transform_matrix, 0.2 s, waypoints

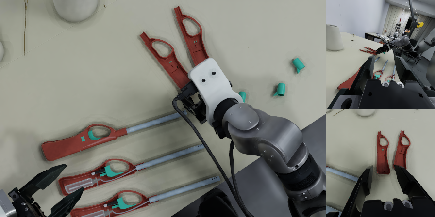R 318 -176 29, 76 6 -65, 7 -100 -1, 45. L 273 79 138, 14 -99 5, -96 -12 25, 43. Camera 157 -11 827, 19 -12 -97, -54 -84 0
right matrix: 0.645 0.067 0.761 0.318 0.037 -0.998 0.057 -0.176 0.763 -0.008 -0.646 0.029; gripper: 0.045
left matrix: 0.245 -0.960 0.137 0.273 0.086 -0.119 -0.989 0.079 0.966 0.254 0.054 0.138; gripper: 0.043

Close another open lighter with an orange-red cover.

right matrix: 0.644 0.076 0.761 0.318 0.045 -0.997 0.062 -0.173 0.764 -0.005 -0.645 0.029
left matrix: 0.244 -0.959 0.146 0.273 0.091 -0.127 -0.988 0.082 0.965 0.254 0.056 0.139; gripper: 0.044
